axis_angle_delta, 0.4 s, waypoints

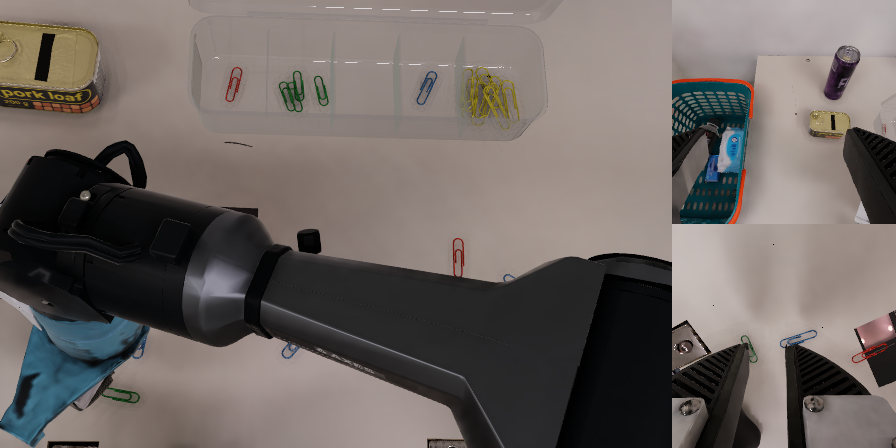R 144 99 50, -1 7 -100, 88 -48 -4, 23. L 213 290 338, 80 0 -60, 1 -100 2, 94. Camera 7 -11 699, 34 -7 -94, -1 -100 7

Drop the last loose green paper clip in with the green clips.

right position: -2.6 -0.2 -0.1; rotation: -0.42 0.54 0.72 3.7
left position: 0.0 0.0 0.0
